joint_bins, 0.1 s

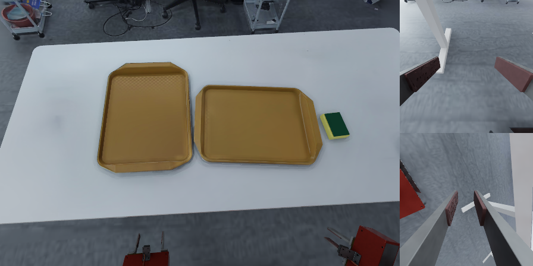R joints 145 -88 -109 -116 20 135 -40, 447 -214 -37, 51 8 -85, 82 -32 46, 26. L joints -68 -90 103 -105 21 37 -22, 489 394 -315, 76 -1 -66, 1 -100 2, 94. Torso joints 433. Base. Camera 477 232 711, 42 -7 -90, -7 -100 4

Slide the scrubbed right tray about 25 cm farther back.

128 128 128 128 128 128 128 71 128 128 128 128 128 128 128 255 134 128 128 128
